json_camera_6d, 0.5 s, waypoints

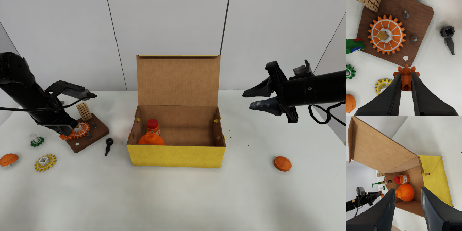R 201 -42 470, -66 7 75, 56 72 42, 35. L -315 42 538, 7 60 79, 92 27 -28, 13. Camera 491, -2 -73 -68
{"right": {"position": [0.201, -0.042, 0.470], "rotation": [0.508, -0.691, 0.514, 0.555, 0.719, 0.418], "gripper": 0.035}, "left": {"position": [-0.315, 0.042, 0.538], "rotation": [0.384, -0.751, 0.538, 0.921, 0.268, -0.282], "gripper": 0.013}}

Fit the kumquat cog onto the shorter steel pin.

{"right": {"position": [0.201, -0.042, 0.470], "rotation": [0.508, -0.691, 0.514, 0.556, 0.719, 0.417], "gripper": 0.034}, "left": {"position": [-0.283, -0.012, 0.607], "rotation": [0.619, -0.637, 0.458, 0.778, 0.420, -0.467], "gripper": 0.000}}
